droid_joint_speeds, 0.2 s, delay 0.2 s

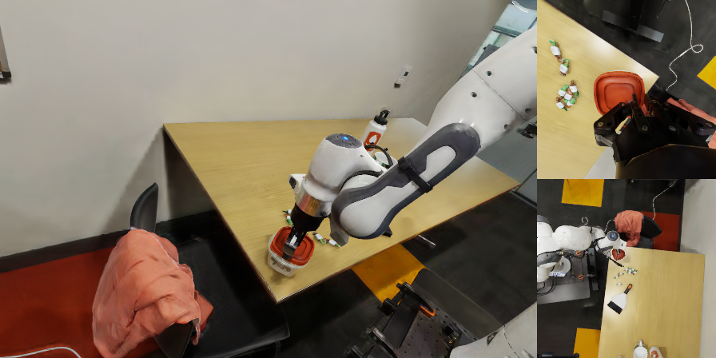R joints 6 22 4 -138 -7 161 -2, 478 95 97, -1 0 -100, -29 96 0, 22. Camera 294 626 662, 43 -71 -56, -70 -65 29

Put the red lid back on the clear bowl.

[0.00, 0.00, 0.00, 0.00, 0.00, 0.00, -0.01, 1.00]
